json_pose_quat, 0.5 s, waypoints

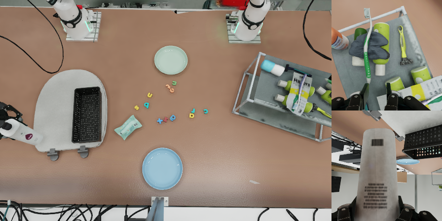R 703 -573 239, 47 82 -32, -87 48 -5, 64. L 482 706 329, 16 18 -97, 75 -66 0, 33. Camera 882 21 1035, -33 0 -95, 0 100 1
{"right": {"position": [0.703, -0.573, 0.239], "rotation": [0.512, -0.424, 0.693, 0.280], "gripper": 0.064}, "left": {"position": [0.482, 0.706, 0.329], "rotation": [0.048, -0.905, -0.408, -0.109], "gripper": 0.033}}

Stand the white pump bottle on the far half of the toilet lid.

{"right": {"position": [0.709, -0.584, 0.201], "rotation": [0.491, -0.423, 0.702, 0.296], "gripper": 0.025}, "left": {"position": [0.483, 0.737, 0.331], "rotation": [0.053, -0.878, -0.467, -0.088]}}
